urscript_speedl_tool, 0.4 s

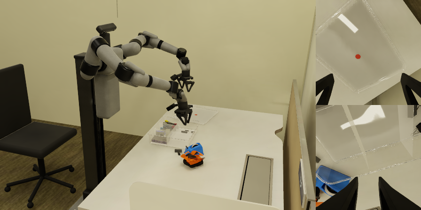R 163 725 1694, 20 98 0, 59 -12 80, 27. L 191 654 2123, 0 100 0, -42 0 91, 89. Camera 850, 0 34 94, 100 0 0

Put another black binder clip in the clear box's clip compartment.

speedl(in_tool([-0.036, -0.142, -0.004, 0.00, 0.08, -0.67]), a=5) # right
rq_move(179) # right
speedl(in_tool([0.000, 0.000, 0.000, 0.00, 0.00, 0.00]), a=5) # left
rq_move(2) # left
